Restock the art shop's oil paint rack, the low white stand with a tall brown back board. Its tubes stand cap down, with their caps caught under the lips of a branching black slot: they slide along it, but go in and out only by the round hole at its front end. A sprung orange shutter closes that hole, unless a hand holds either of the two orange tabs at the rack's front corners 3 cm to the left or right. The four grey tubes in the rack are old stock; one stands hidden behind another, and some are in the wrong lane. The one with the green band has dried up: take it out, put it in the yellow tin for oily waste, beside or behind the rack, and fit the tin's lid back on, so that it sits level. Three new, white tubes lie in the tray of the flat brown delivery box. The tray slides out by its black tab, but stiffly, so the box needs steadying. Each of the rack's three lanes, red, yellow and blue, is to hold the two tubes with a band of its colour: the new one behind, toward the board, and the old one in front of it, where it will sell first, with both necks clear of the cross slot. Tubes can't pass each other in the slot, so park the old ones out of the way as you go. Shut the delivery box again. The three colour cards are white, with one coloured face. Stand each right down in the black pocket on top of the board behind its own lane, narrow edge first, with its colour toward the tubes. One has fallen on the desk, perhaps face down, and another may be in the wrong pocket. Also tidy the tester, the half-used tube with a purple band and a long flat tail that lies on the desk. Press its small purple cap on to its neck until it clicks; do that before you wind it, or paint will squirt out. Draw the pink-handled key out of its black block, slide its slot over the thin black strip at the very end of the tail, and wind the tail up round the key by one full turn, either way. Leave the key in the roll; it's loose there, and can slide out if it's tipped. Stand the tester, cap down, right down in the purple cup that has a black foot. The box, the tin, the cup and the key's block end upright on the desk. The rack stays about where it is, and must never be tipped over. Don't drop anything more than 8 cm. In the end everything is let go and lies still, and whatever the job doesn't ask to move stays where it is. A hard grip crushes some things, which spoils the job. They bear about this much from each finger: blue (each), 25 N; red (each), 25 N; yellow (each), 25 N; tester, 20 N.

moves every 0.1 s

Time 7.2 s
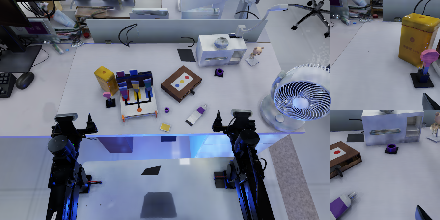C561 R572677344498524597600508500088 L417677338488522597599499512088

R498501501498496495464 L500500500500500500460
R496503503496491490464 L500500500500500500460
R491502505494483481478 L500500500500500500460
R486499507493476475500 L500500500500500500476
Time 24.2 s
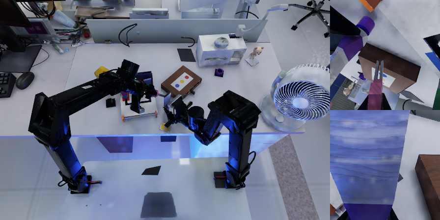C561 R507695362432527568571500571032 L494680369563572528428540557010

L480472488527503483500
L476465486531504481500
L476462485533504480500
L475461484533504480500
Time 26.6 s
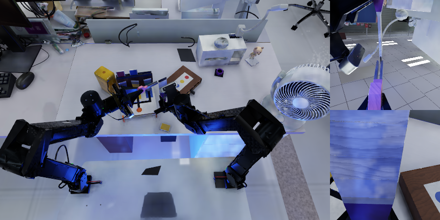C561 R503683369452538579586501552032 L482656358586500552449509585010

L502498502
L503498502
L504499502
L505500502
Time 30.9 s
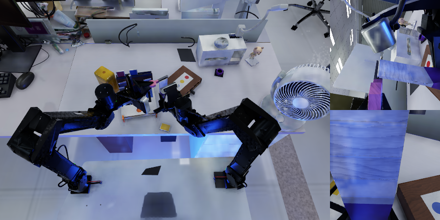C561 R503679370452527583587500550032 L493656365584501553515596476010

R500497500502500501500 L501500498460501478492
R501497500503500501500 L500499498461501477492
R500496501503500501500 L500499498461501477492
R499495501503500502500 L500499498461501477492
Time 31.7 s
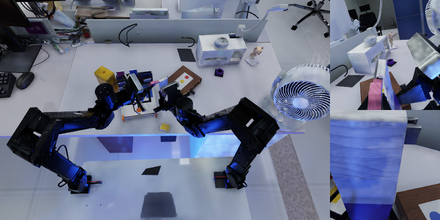C561 R502676371451521585587499550032 L494657364585502553552517416010

R498497502502499502500 L500498499462501478492
R499497501502499502500 L500498499462501478492
R499497500503499502500 L500498499461501477492
R500497500503499502500 L501498499461501477492
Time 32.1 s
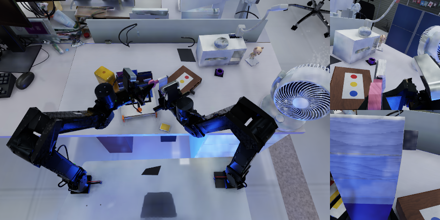C561 R502675371450517585586500551032 L494656364585502553550464421010

R500498500 L501498499462501477492
R500498500502500501500 L500499499462501478492
R500498500502500501500 L500499499462501478492
R500498500502499501500 L500499499461501477492
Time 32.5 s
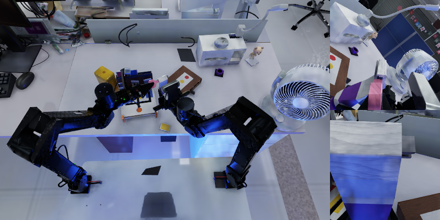C561 R502673372449514585586501551032 L494656364585501553533420449010

R500498500502499501500 L500499499461501477492
R500498501502499501500 L500499500461501478492
R499498501502500501500 L499500500462501478492
R499498502502500501500 L499500500461500478492
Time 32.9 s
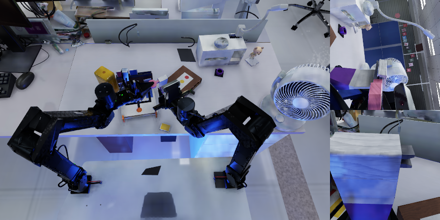C561 R501672372449511585586501551032 L494655364586501552506400492010

R500498500503500501500 L499500500461500478492
R500497499503499501500 L499500501461500478492
R501496498503499501500 L499500500462500478492
R500497498502499502500 L499500499462500478492
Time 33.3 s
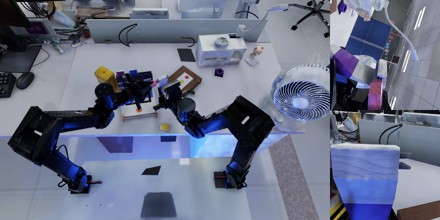C561 R502671372449507586586501551032 L494655364585501552478410537010

R500496498502500502500 L499500499461500478492
R500496499502500502500 L499500500461500478492
R500495500503500502500 L499501500461500478492
R499495500503500502500 L500500499461500478492
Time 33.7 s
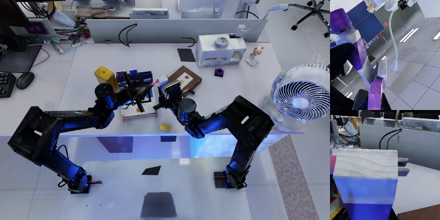C561 R502669372449504586586501551032 L493655365585501552457445572010

R499496500 L499500500465500480492
R499496500502500502500 L499501500470500483492
R499497501 L499500500472500484492
R499496501 L499500500473500484492
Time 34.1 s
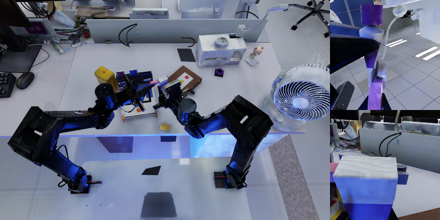C561 R501668372449502586586501551032 L493655365586501552449485585010

R499498501 L499500500483499490492
L499500500492499495492
L499501500497499498492
hold
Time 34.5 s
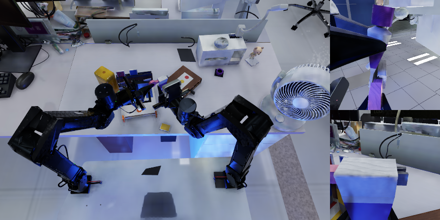C561 R501667372449502586586501551032 L493655365585500552448497585010

hold
L499501500499500499516
L500500500499500500516
L500500499500500500512
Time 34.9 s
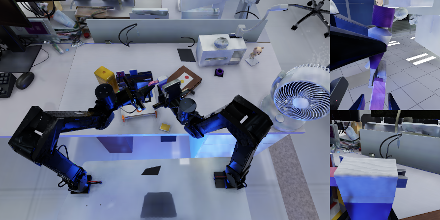C561 R501667372448501586586501552032 L493655365585500553447498585023

hold
hold
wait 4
L494500496
L487500493
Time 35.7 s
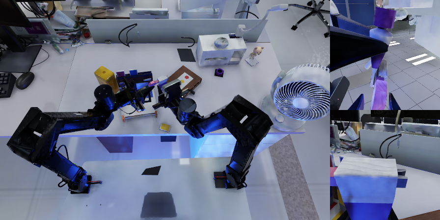C561 R501667372448501586586501552032 L492655364585500553447498585024

R513503507498503499500 L486500493
R526506515496505497500 L488500494
R533510520494505496500 L489501494
R519507511495502497500 L493501496
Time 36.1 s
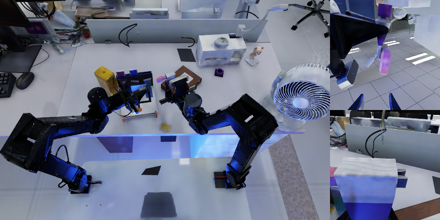C561 R510669379455506589589501545032 L487655361585500553447498585024

R516508509495501498500 L488501494
R521508512494501498500 L482501490
R531509518494504497500 L478500488
R518505511496502498500 L487501493
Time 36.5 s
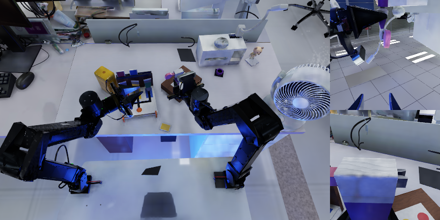C561 R520672384460513591591501540032 L481655357585499553447497585024

R516505510496501498500 L496502498
R521505514495501498500 L500503500
R531507519494503497500 L499503500
R519505511496501498500 L500503500
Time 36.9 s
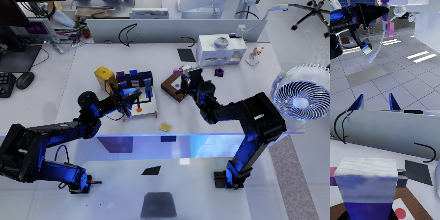C561 R529674391464519591593501536032 L481655357585499552448497585024

R517506510496500498500 L500503501
R521506514495501498500 L500503500
R530508519494503497500 L500502500
R518508510496501498500
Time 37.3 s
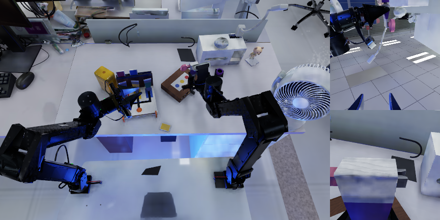C561 R538676397468524592595502532032 L481655357585500552448497585024

R517509509495500498500
R521509514495501498500
R530510519494503497500
R518508510495501498500
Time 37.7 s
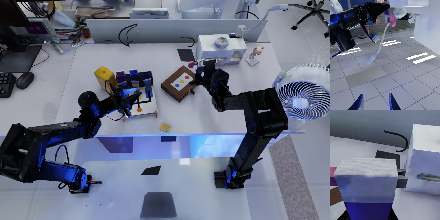C561 R548678403473529592596501528032 L481655357585500552448498585024

R516508510495500498500
R521509514494501498500
R531510518494503498500
R519508510495501498500
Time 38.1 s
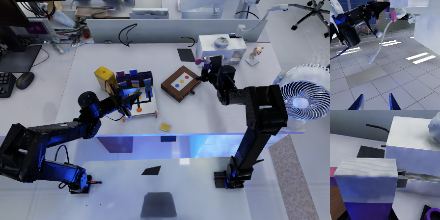C561 R557681409477535591597501524032 L481655357585500552448498585024

R516508509495500498500
R520508514494501498500
R530510518493503498500
R520508510495502499500
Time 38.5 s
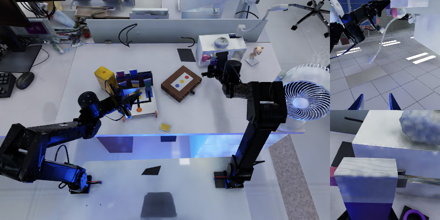C561 R566683415482540590598500520032 L481655357585500552448498585024

R516508508494501499500
R517507511494501499500
R520507512494502499500
R518508509495502499500
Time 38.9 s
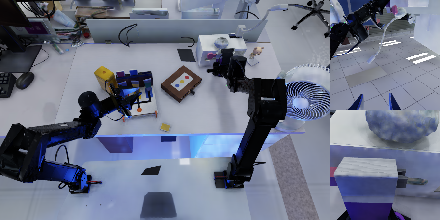C561 R574685420486545588599500516032 L481655357585500552448498585024

R511506506496500499500
R507507505496500500500
R505507504497500500500
R504507502
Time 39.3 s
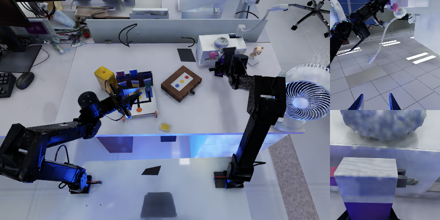C561 R577688422487548587599500514032 L481655357585500552448498585024

R504506502497500500500
R504505503
R503506502
R503507502498499499500
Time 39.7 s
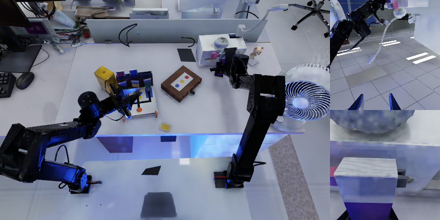C561 R579690423489550586599501513032 L481655357585500552448498585024

R502504501
hold
hold
hold
hold
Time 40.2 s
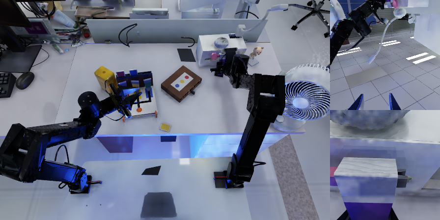C561 R579690424489551585599500513032 L481655357585500552448498585024

hold
hold
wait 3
R500502500
R501505499
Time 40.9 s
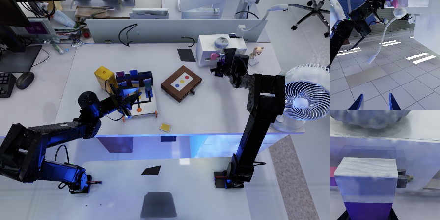C561 R579691423488551585599500514032 L481655357585500552448498585024

R501506500
R500507501
R500507501
R500507501
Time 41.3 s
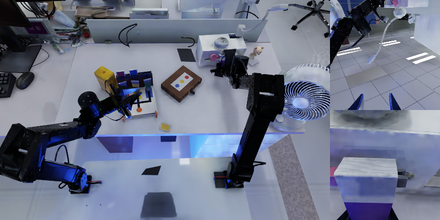C561 R579693424488551585599500514032 L481655357585500552448498585024

R499504502505500501500
R499503503510500501500
R499502501513500502500
R500500499514501502500
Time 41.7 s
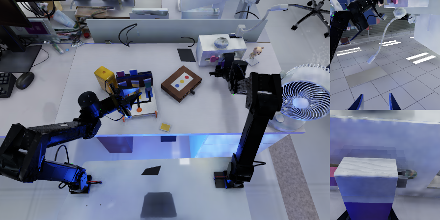C561 R579695424487542590599500514032 L481655357585500552448498585024

R501498498515501502500
R501498498515500502500
R501500497513500502500
R501502497511500502500
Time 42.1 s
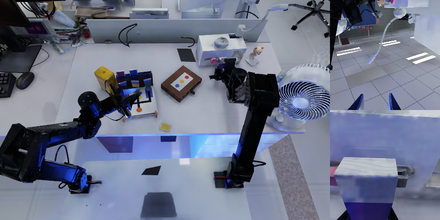C561 R579696423486527595599500514032 L481655357585500552448498585024

R500500498507500501500
R500501499504501501500
R500503500
R500505499
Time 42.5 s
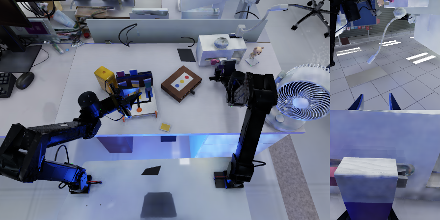C561 R579697423486523596599500515032 L481655357585500552448498585024

R501503499
hold
R502501499
R502501499
hold
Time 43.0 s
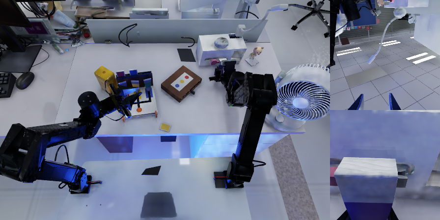C561 R579697423486522597599500514032 L481655357585500552448498585024

hold
hold
hold
hold
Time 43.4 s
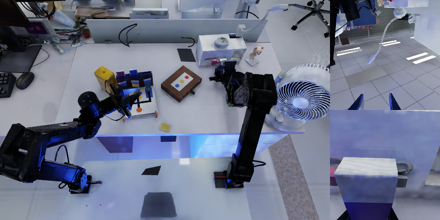C561 R580697423487522597599500514032 L481655357585500552448498585024

R500501500500500500520 L500500500500500501540
R500501500500500500520 L500500500500500501540
R500501500499500500513 L500499500500500500540
R499502500 L500498501500500500523
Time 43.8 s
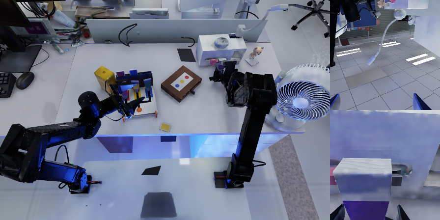C561 R580697423487521597599500513051 L481656357585501552448498585074

R500502499 L500498501500500500510
hold
hold
hold
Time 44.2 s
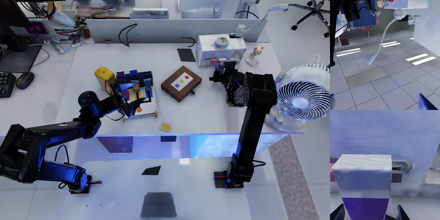C561 R580698423487522597599500513051 L481656357585501552448498585080

hold
L497501503501502507500
L493502506501504513500
L487507511501508525500
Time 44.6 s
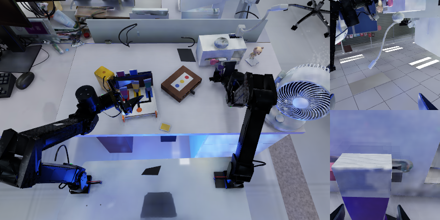C561 R580698422487523597599500513051 L478654360586509550450491586080

L483513514500511535500
L479518514500512540500
L477522511499513541500
L474524512499513541500
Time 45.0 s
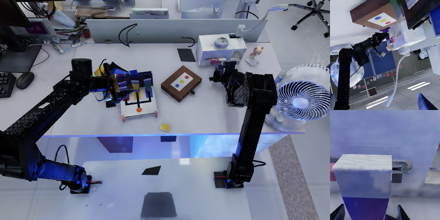C561 R580697422487523597599500513051 L471656368578549540471472592080

L472521513500514541500
L471519514500514541500
L470517515499513540500
L469516515499513540500
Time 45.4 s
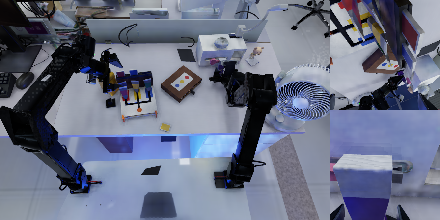C561 R580697422487523597599500513051 L461659375554578531498465594080

L469515515499513540500
L469513515499512541500
L469511515500512541500
L469510514500512541500
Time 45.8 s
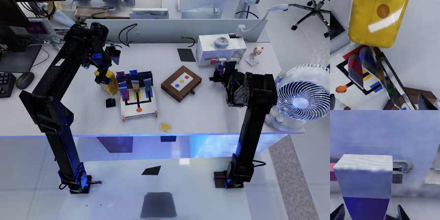C561 R580697422487523597599500513051 L451663383515596525529471591080

L468509515499511541500
R501498490 L472507513499510538500
R502496479 L475505511499510535500
R502493474 L481502506500507526500
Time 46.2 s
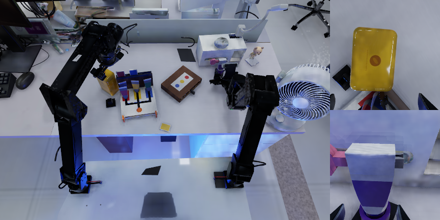C561 R580697417487524596599501514051 L442666390471592526551492585080

R504491474 L486501503500505518500
R502493485 L491500501499502510500
R501495496 L494501500499501506500
R500497500 L496501498499500504500
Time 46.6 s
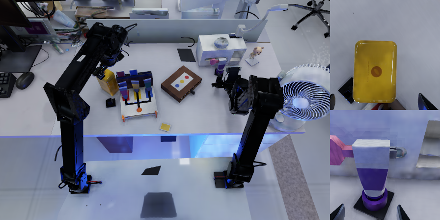C561 R581695412487523596599501513051 L440666391463589527555497584080

L496501498499500503500
L496500498
L497500498
L497500498
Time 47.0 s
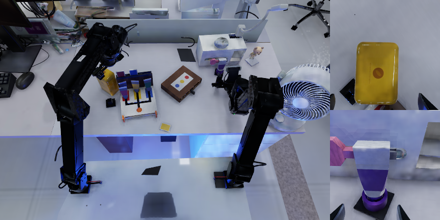C561 R581695412487523597599501513051 L439666390462589527554498584080

L498501499
hold
hold
hold
L496509503
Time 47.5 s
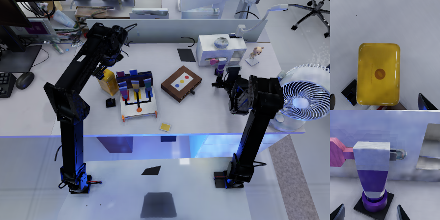C561 R581695412487522597599501513051 L439667390461588526555500584080

L493516505
L494512506
L496507507
L497506506
